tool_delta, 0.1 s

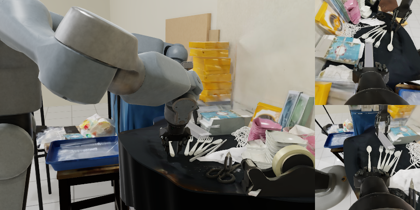R 48 368 865, -4 82 57, 100 0 7, 28. L 127 356 1124, 15 90 -40, -94 0 -35, 63. Camera 379, 0 24 97, 100 0 0

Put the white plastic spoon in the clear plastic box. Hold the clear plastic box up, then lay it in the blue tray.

R500500500500499500501 L500500500500500500499
